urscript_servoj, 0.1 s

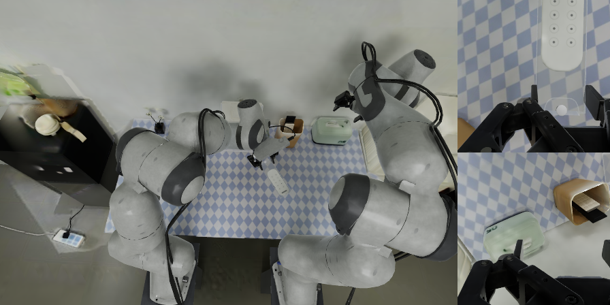R joints -11 -6 -11 -118 14 118 -7, 530 -400 348, 18 20 -96, 35 90 25, 88. L joints -12 15 -24 -127 -27 138 -45, 402 -126 138, -23 -32 -92, -50 85 -17, 56. Camera -93 23 1136, 48 2 -88, 5 -100 1
servoj([-0.1903, -0.0976, -0.1838, -2.0635, 0.2523, 2.0533, -0.1211]) # right
rq_move(0) # right
servoj([-0.2048, 0.2561, -0.4223, -2.2117, -0.4651, 2.4035, -0.7935]) # left
rq_move(93) # left

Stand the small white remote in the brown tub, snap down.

servoj([-0.1704, -0.1904, -0.1545, -2.1469, 0.3256, 2.0266, 0.0465]) # right
servoj([-0.1428, 0.1126, -0.4362, -2.2945, -0.6670, 2.3870, -0.7231]) # left
rq_move(209) # left
